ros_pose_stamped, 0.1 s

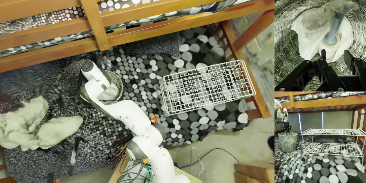R 671 -349 303, 0 0 -100, 39 -92 0, 39. Camera 277 -159 1506, 12 -22 -97, -88 -48 0
pose: {position: {x: 0.6711, y: -0.3487, z: 0.3032}, orientation: {x: 0.980, y: 0.201, z: -0.002, w: 0.000}}
gripper: {position: 0.0392}

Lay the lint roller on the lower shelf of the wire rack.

pose: {position: {x: 0.6723, y: -0.3490, z: 0.3011}, orientation: {x: 0.980, y: 0.201, z: -0.001, w: -0.002}}
gripper: {position: 0.0395}
